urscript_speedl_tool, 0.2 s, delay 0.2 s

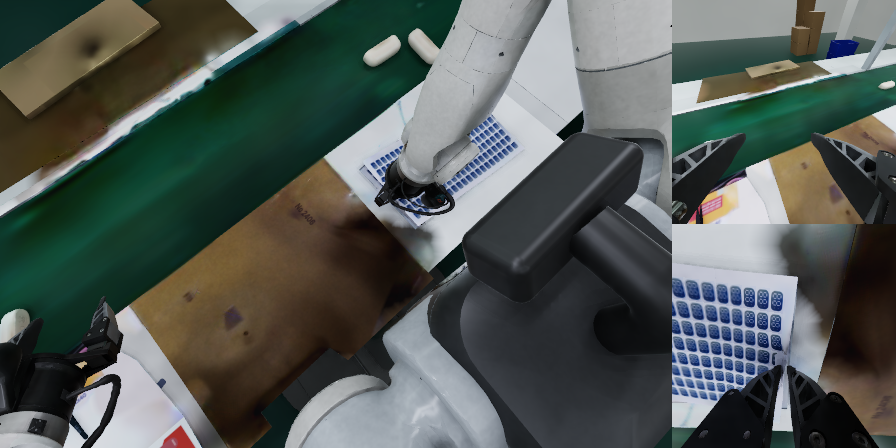R 125 720 333, -12 98 14, -74 1 -67, 9. L -353 508 43, -26 57 78, 95 0 31, 82. Camera 752, 1 94 33, 100 -1 0

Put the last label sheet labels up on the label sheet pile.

speedl(in_tool([0.001, 0.003, -0.002, 0.00, 0.00, 0.00]), a=5) # right
rq_move(255) # right
speedl(in_tool([0.000, 0.000, 0.000, 0.00, 0.00, 0.00]), a=5) # left
rq_move(0) # left
